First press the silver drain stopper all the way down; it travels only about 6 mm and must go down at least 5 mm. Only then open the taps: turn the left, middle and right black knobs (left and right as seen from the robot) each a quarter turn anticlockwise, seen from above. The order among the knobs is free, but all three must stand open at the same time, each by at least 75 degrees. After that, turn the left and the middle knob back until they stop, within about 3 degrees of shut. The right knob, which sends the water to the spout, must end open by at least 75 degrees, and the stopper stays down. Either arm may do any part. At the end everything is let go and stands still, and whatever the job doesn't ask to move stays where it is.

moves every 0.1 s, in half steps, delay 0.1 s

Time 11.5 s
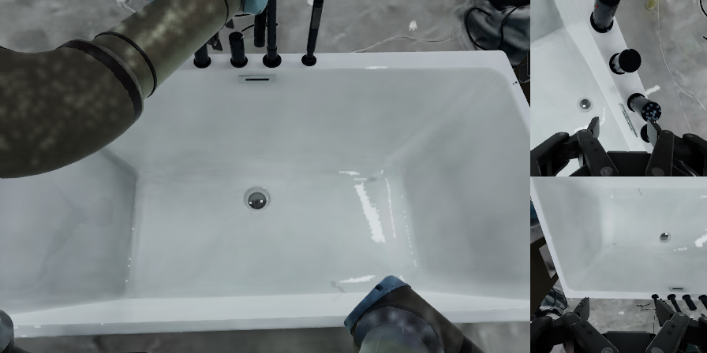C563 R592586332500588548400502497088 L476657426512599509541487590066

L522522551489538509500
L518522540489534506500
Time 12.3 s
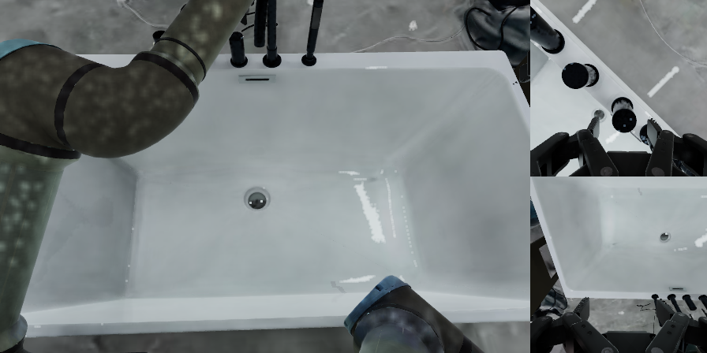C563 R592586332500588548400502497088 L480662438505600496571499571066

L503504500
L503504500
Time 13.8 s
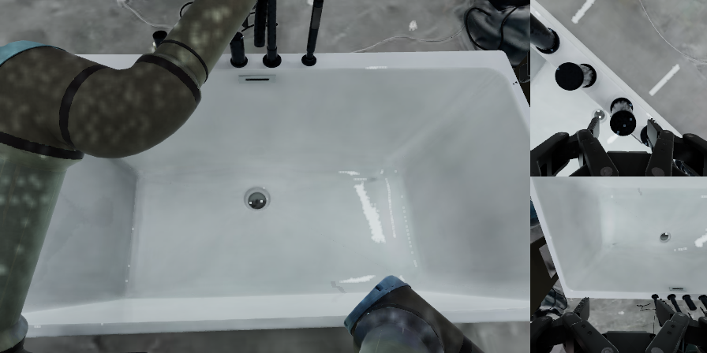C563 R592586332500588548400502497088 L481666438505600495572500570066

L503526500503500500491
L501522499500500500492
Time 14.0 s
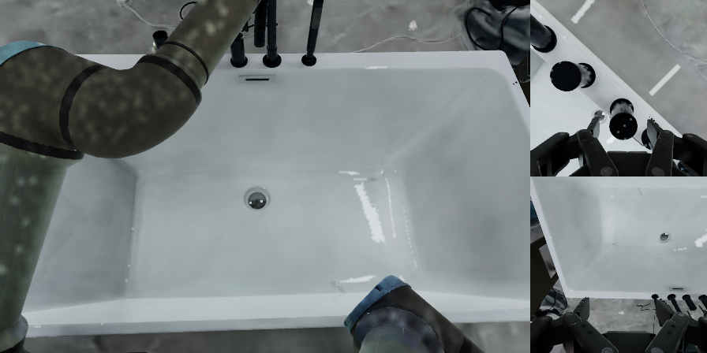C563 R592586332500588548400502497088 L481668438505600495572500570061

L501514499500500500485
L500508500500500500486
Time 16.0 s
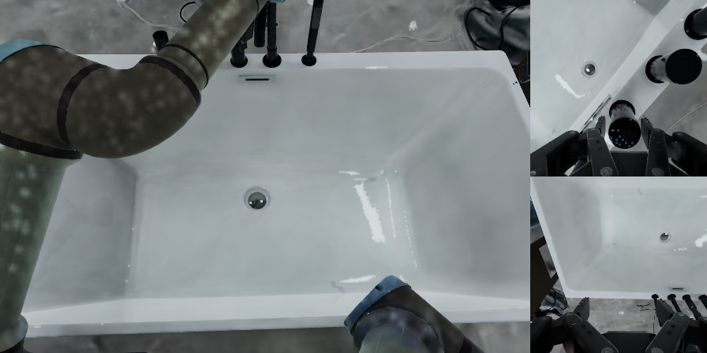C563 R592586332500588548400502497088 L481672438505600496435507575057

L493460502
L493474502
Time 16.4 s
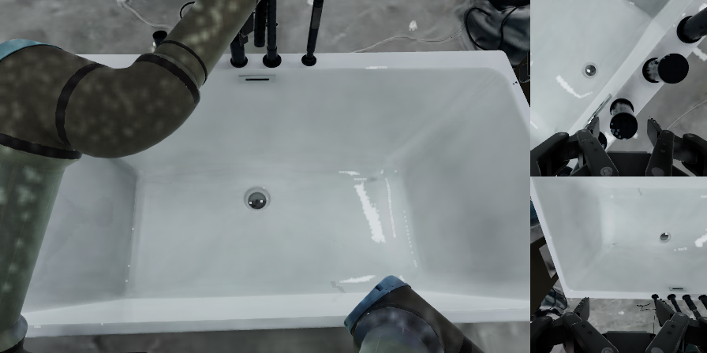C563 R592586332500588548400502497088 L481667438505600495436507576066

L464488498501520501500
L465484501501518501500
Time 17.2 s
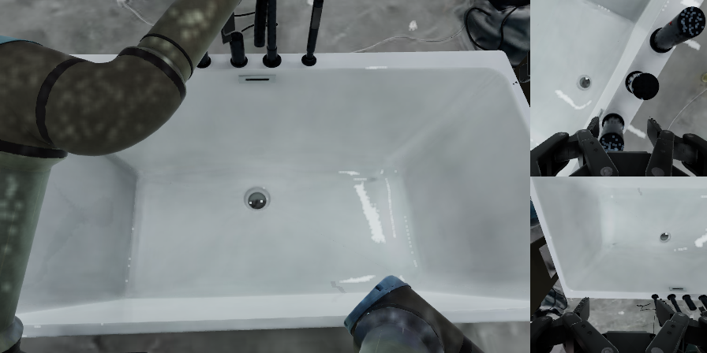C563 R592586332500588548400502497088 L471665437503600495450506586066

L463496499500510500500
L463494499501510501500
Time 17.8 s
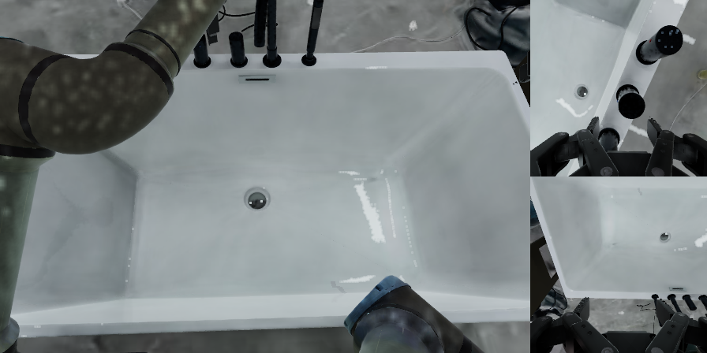C563 R592586332500588548400502497088 L462665437502600495459506591066

L465506501501518501500
L472506499501514501500
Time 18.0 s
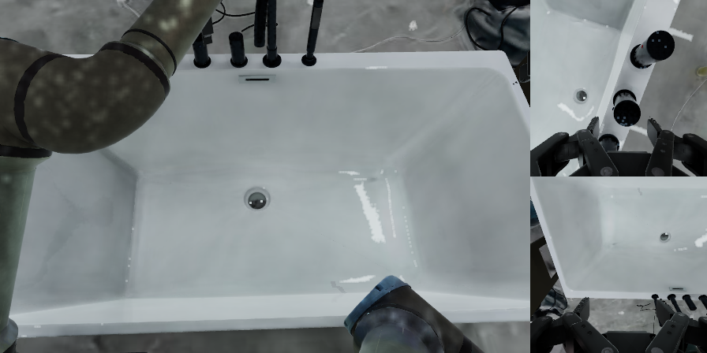C563 R592586332500588548400502497088 L460666437502600495465505593066

L482510500500518500491
L490514499501520501491
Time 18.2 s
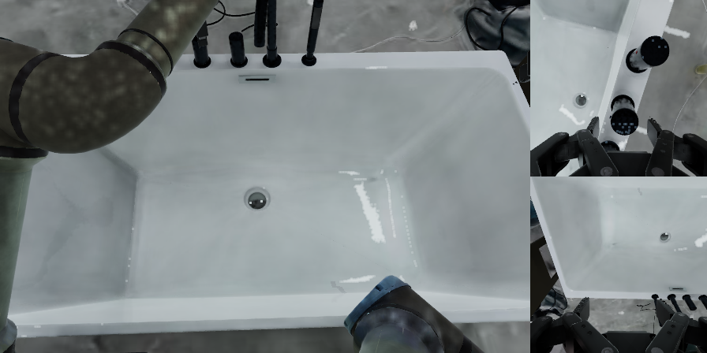C563 R592586332500588548400502497088 L457667437501600495469505595066

L493520499500522503491
L494520498500516503500
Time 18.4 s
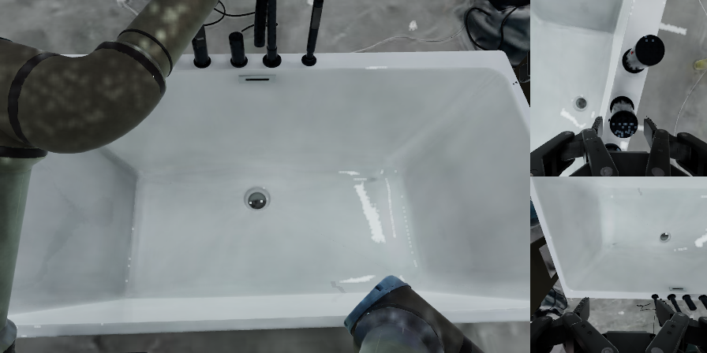C563 R592586332500588548400502497088 L457668437500600495476505597057

L499512501500510500485
L499514499500504500486
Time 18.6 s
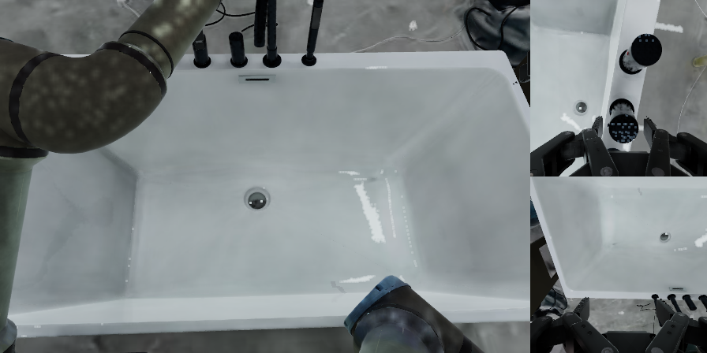C563 R592586332500588548400502497088 L456670437499600495480505598057

L500510500500500500486
L497508500
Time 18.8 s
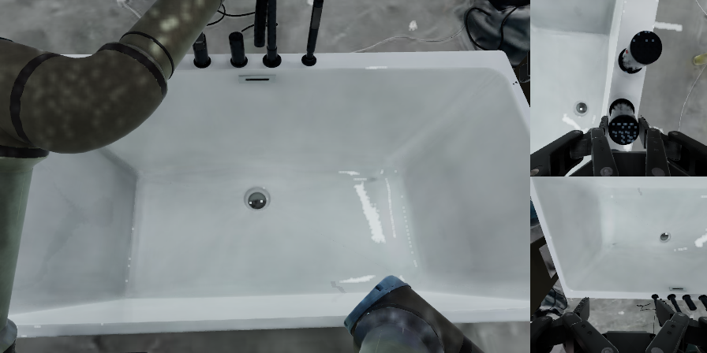C563 R592586332500588548400502497088 L456671437500600495482505598043

L499502501500498500478
L499502501500498500478
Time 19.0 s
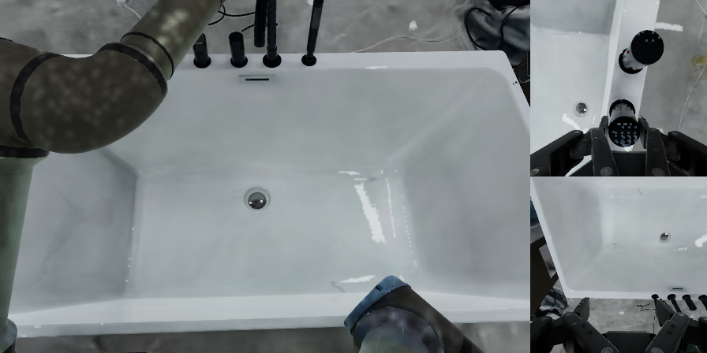C563 R592586332500588548400502497088 L456672437499600495481505598042

L499500501501460501479
L499500499502422504480
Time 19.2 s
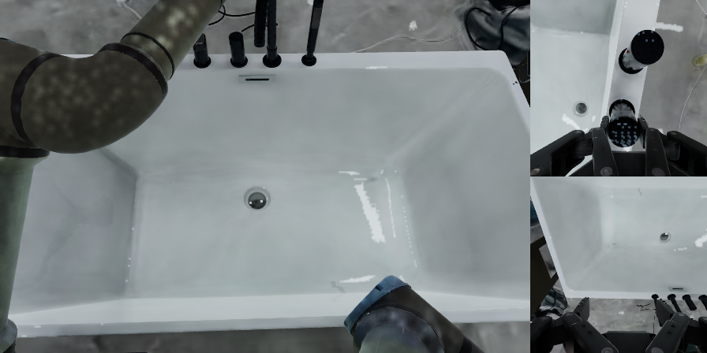C563 R592586332500588548400502497088 L456672437499600495479505598041

L500500500500384506479
L499500499500376506479
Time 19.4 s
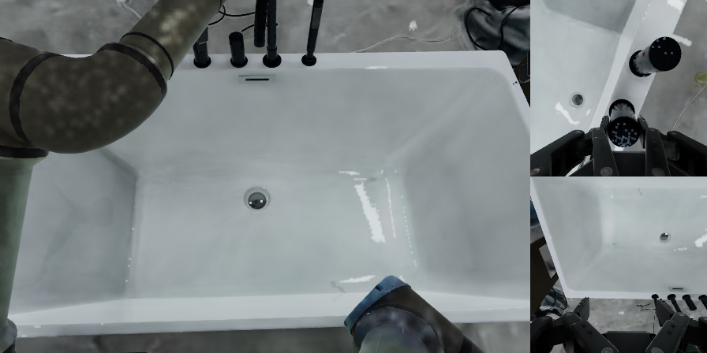C563 R592586332500588548400502497088 L456672437499600495453504588041

L499500499500370506490
L499500499502370507490
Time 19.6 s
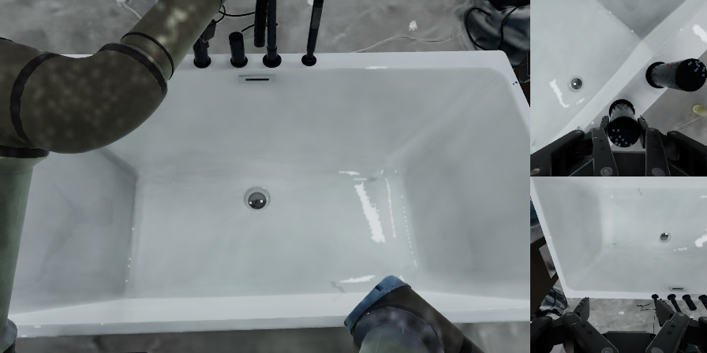C563 R592586332500588548400502497088 L456672437499600495422503563041

L499500499500378506490
L499500499500384506490
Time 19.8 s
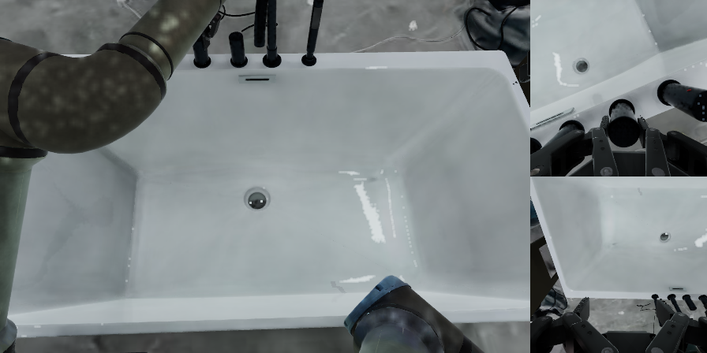C563 R592586332500588548400502497088 L456672437499600495404501527041

L500500500500430503490
L500500500500468503490
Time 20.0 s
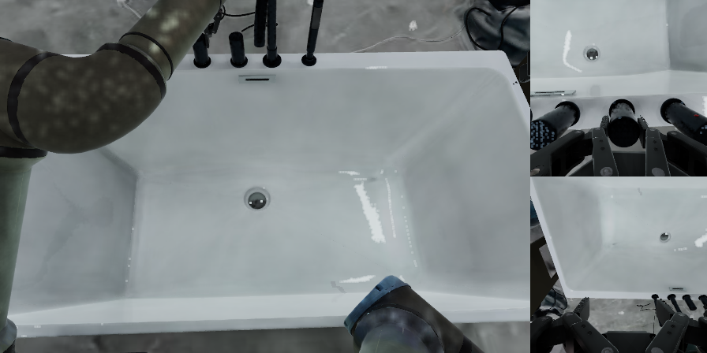C563 R592586332500588548400502497088 L456672437499600495400499494041

L500498500500500500525
L500496500500500500525
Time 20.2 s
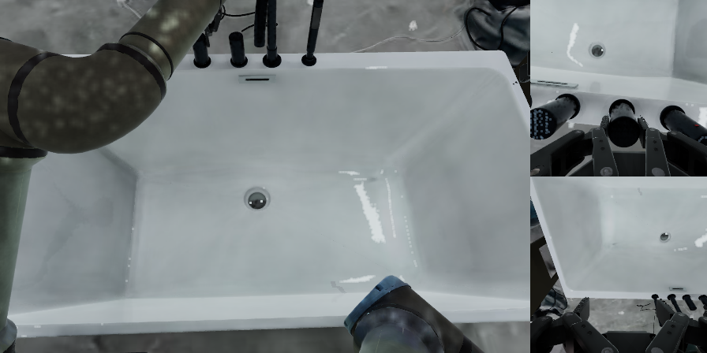C563 R592586332500588548400502497088 L456672437499600495401499487041

L500484500500500500525
L499472501500500500516
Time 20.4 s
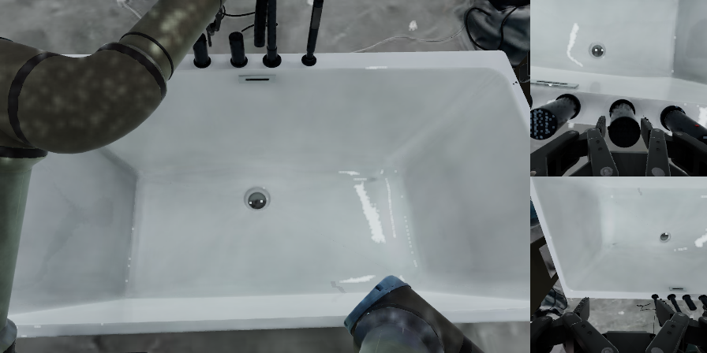C563 R592586332500588548400502497088 L456672437499600495401499487056

L499464501
L500462503
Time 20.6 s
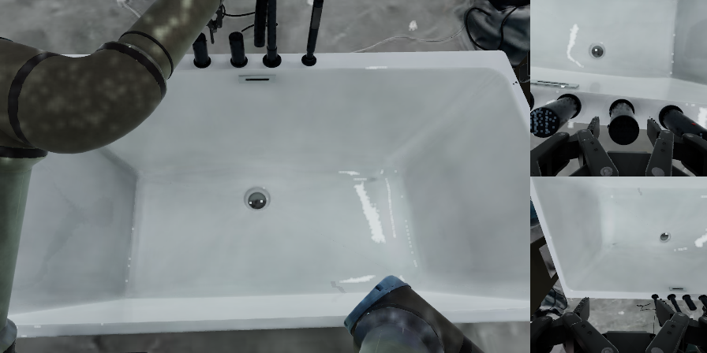C563 R592586332500588548400502497088 L456670437499600495401498487066

L499472501
L499484501
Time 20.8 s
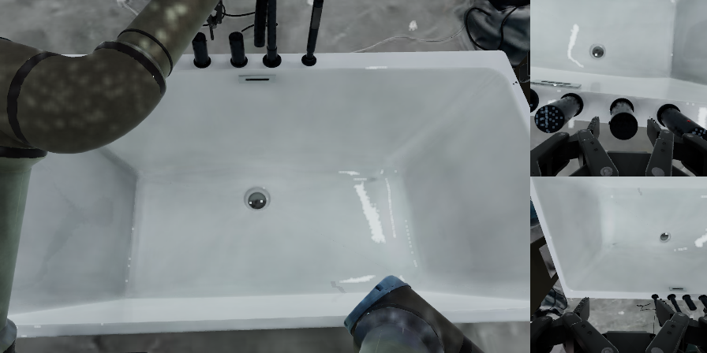C563 R592586332500588548400502497088 L456667437499600495401498487066

L499494499
L499494501
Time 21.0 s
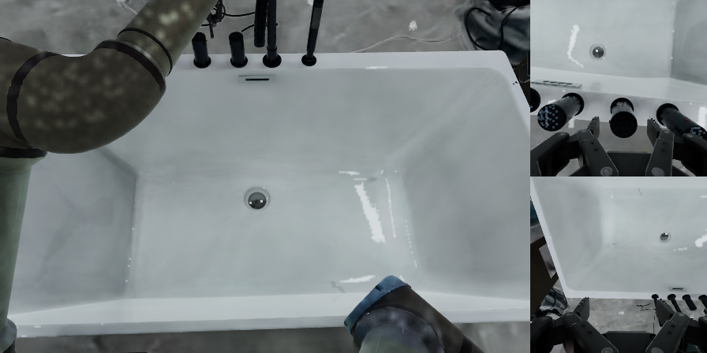C563 R592586332500588548400502497088 L456666437499600495401498487066

L499494501
L499494501
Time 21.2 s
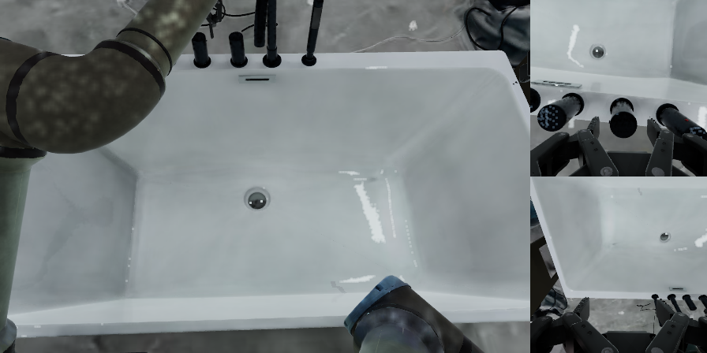C563 R592586332500588548400502497088 L456666437499600495401499487066

hold
hold
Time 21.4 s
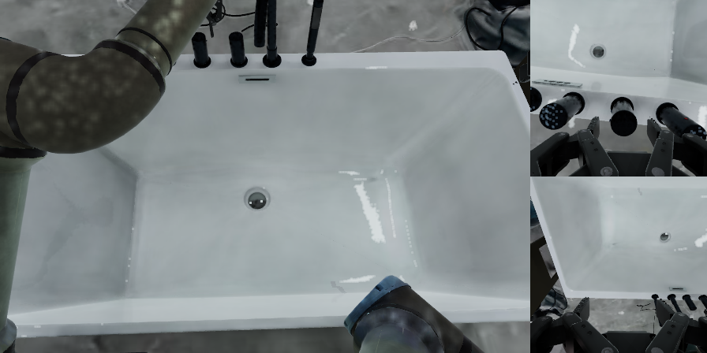C563 R592586332500588548400502497088 L456665437499600495401499487066

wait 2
L486498501
L475494502499500499500
L466494502
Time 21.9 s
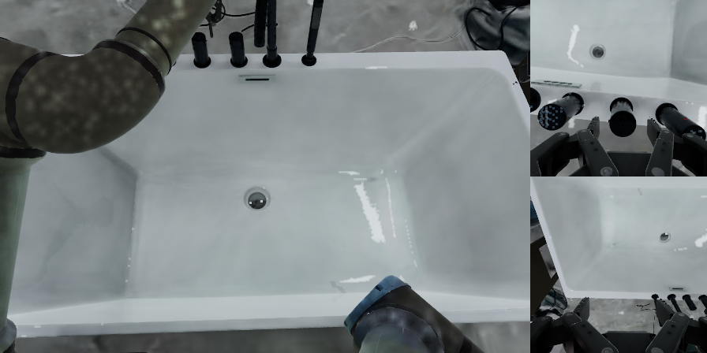C563 R592586332500588548400502497088 L455666437499600495401499487066

L466492502497500497500
L470500500
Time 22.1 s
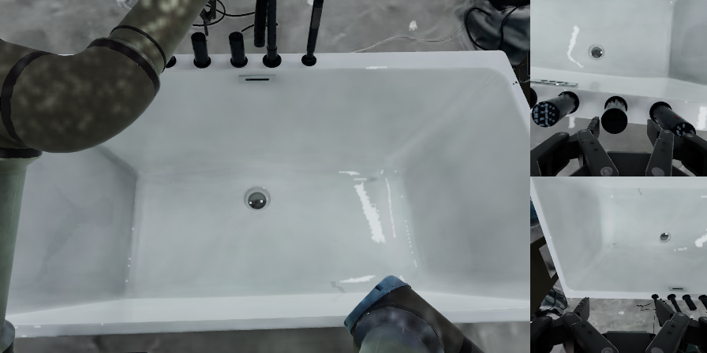C563 R592586332500588548400502497088 L452664437500600494401499487066

L469498502496500499500
L469502502
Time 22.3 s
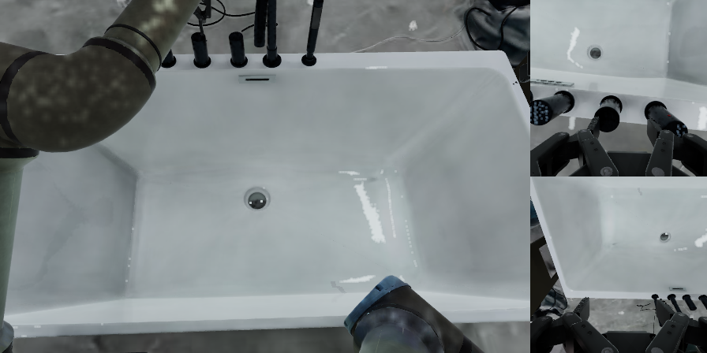C563 R592586332500588548400502497088 L450664437500600493401500487066

L465500504496500499500
L466502502
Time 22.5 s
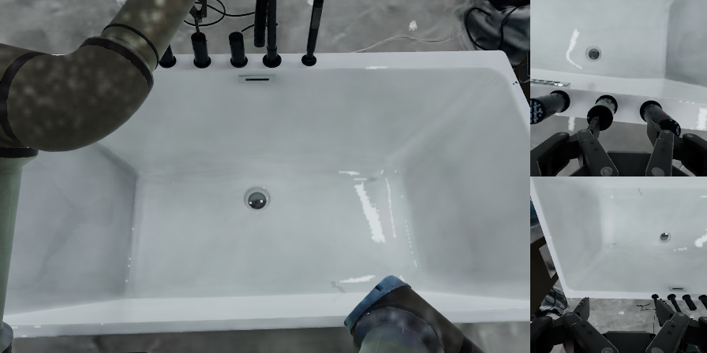C563 R592586332500588548400502497088 L447664438501600492401500487066

L466502502494500498500
L466502502
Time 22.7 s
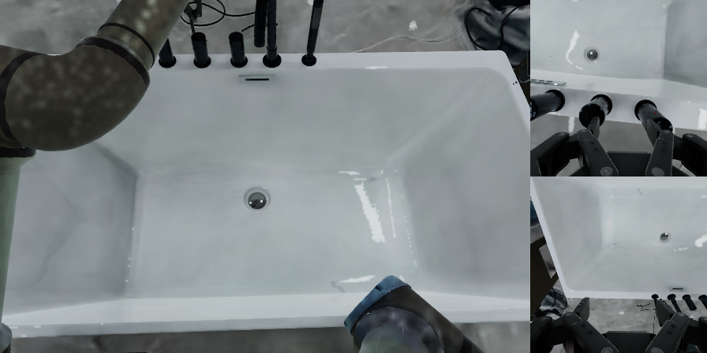C563 R592586332500588548400502497088 L444664438501600491401500487066

L466502502494498498500
L467502501
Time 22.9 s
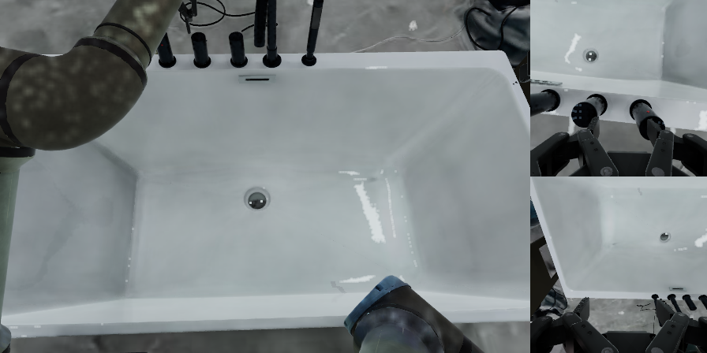C563 R592586332500588548400502497088 L441664438502599490401500487066

L469506502
L469512502497500497500
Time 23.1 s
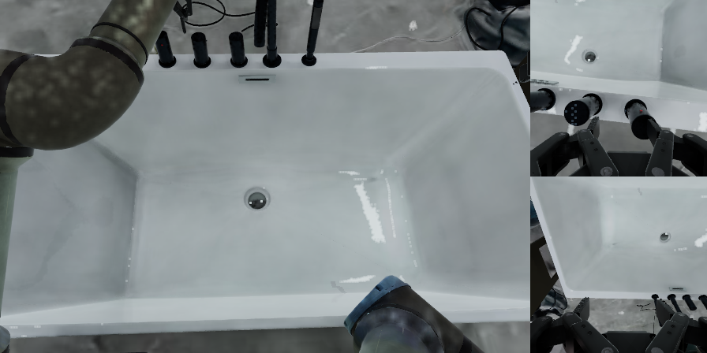C563 R592586332500588548400502497088 L438664438502599489401501486066

L468514503
L466516502496500499500
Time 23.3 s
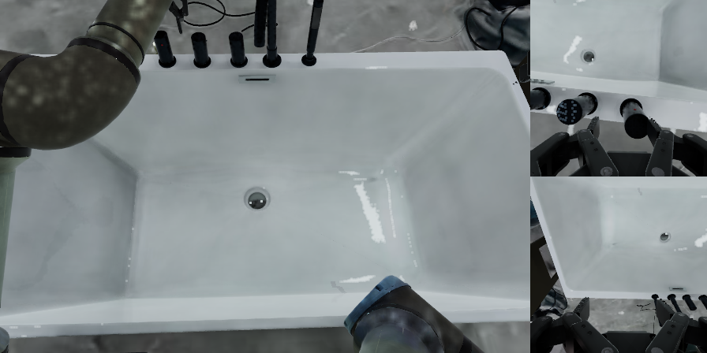C563 R592586332500588548400502497088 L435665438503599488401501487066

L472512502
L482522500497500500491
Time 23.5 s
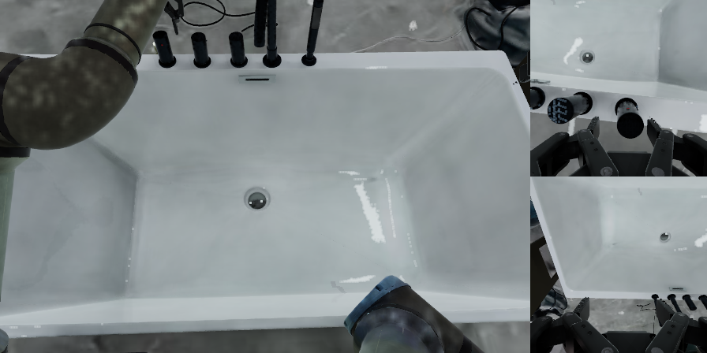C563 R592586332500588548400502497088 L433666438503599487401502487066

L491528498499500499491
L496530496499500499492
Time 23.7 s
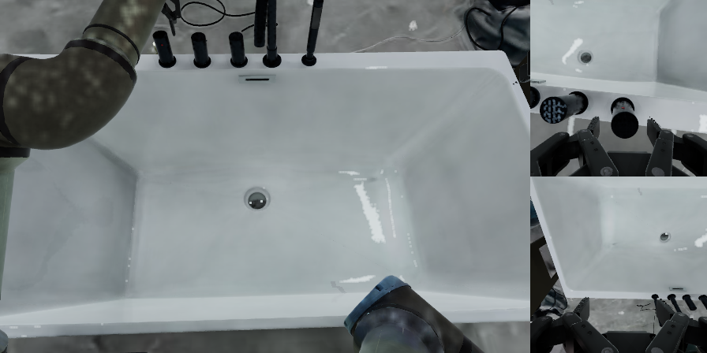C563 R592586332500588548400502497088 L431667438503599487401502487061

L498524496500500500485
L500516497500500500486
